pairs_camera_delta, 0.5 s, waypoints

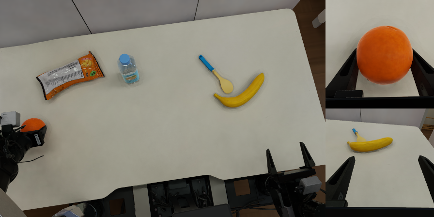R 369 125 721, -20 -96 19, 98 -21 -3, 98. L -433 71 806, -8 -39 92, 99 -14 3, 68. Camera 840, 0 -20 -98

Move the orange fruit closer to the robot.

R: rotation rx=+0.0 ry=+0.0 rz=+0.1 | L: position x=+2 y=-5 z=-21 rotation rx=-0.1 ry=+0.1 rz=+0.0 grip=-40
